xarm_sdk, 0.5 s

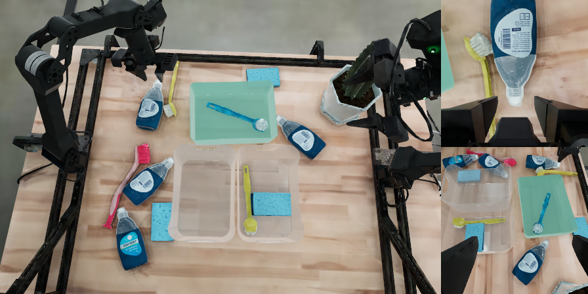R 59 -220 364, 0 68 -73, 100 -1 0, 79. L 262 245 54, -25 -14 -96, 14 97 -18, 48. Camera -221 19 939, 30 1 -95, 5 -100 0
right.set_servo_cartesian([59.2, -220.4, 363.9, 180.0, -42.7, 89.7])
right.set_gripper_position(840)
left.set_servo_cartesian([262.2, 245.5, 54.4, -169.4, -12.7, 169.6])
left.set_gripper_position(513)

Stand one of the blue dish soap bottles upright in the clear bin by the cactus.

right.set_servo_cartesian([59.4, -220.5, 363.8, 179.9, -42.7, 89.8])
right.set_gripper_position(846)
left.set_servo_cartesian([257.6, 239.3, 17.3, -169.4, -12.5, 169.6])
left.set_gripper_position(299)
